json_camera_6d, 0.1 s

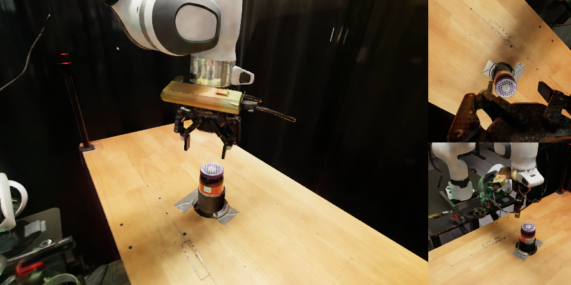R -22 28 508, -9 89 46, -96 -20 20, 89. Camera 472, 5 -88 -47
{"arm": {"position": [-0.022, 0.028, 0.508], "rotation": [-0.265, 0.420, -0.868, -0.960, -0.201, 0.196], "gripper": 0.089}}

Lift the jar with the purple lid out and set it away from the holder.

{"arm": {"position": [-0.008, 0.034, 0.537], "rotation": [-0.144, 0.449, -0.882, -0.988, -0.122, 0.099], "gripper": 0.089}}
